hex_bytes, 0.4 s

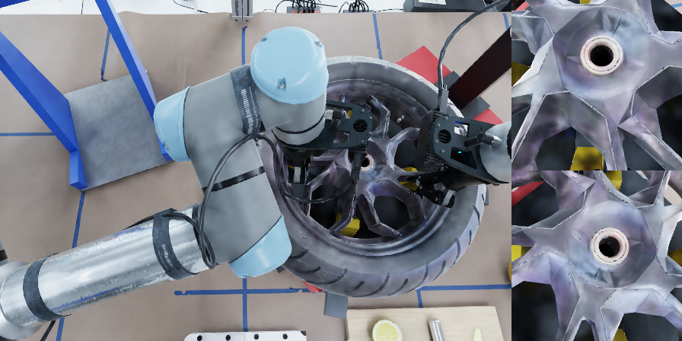R 297 561 197, -16 97 19, 24 -15 96, 24. L 96 577 225, 19 98 4, -15 7 -99, 23. Camera 794, 1 94 33, 100 -1 0

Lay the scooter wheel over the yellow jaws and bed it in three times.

8008057FE7F6801803BBF8027FC7FC7FB8057FFBA2
